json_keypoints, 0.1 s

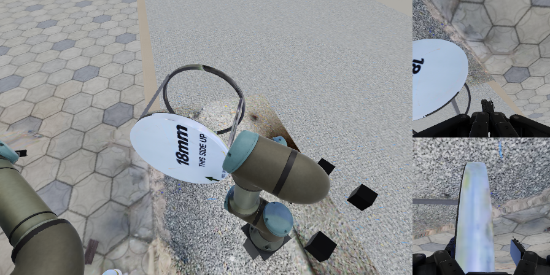R 384 -309 383, 54 50 -68, -67 74 2, 71. L 644 440 716, 46 -55 -70, 77 64 0, 1. Camera -69 118 1321, 53 -34 -77, -54 -84 0
{"right": {"points": [319.4, -368.9, 464.7, 414.2, -343.3, 381.9, 353.0, -275.3, 383.4]}, "left": {"points": [588.6, 505.2, 800.2, 651.6, 446.3, 716.2, 635.7, 432.9, 716.2]}}

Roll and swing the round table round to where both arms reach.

{"right": {"points": [313.5, -361.5, 463.8, 408.4, -337.3, 381.0, 349.1, -268.9, 382.5]}, "left": {"points": [588.8, 505.2, 800.2, 651.7, 446.2, 716.1, 636.1, 433.1, 716.2]}}
